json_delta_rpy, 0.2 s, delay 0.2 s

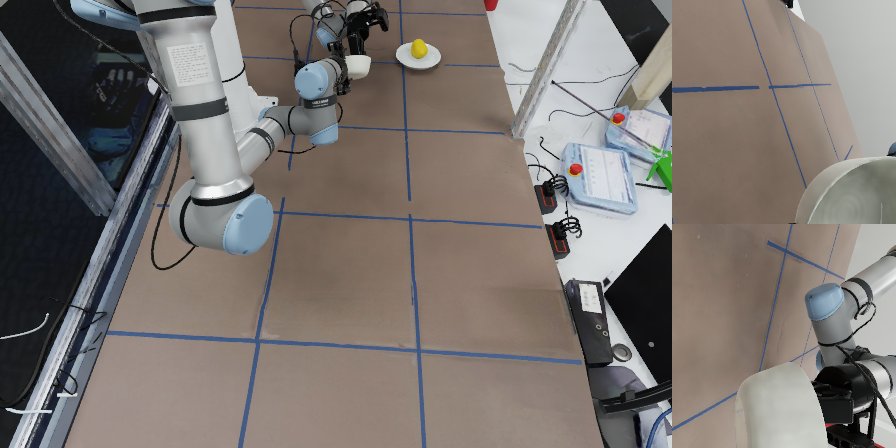R 383 -44 270, 25 87 -42, -22 47 85, 80. L 419 33 205, 3 -89 -46, -33 -44 83, 6. Camera 406 -1126 986, -3 57 -82, 100 5 -1

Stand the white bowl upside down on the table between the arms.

{"right": {"position": {"x": 1.0, "y": 1.6, "z": -0.8}}, "left": {"grip": 0.00}}
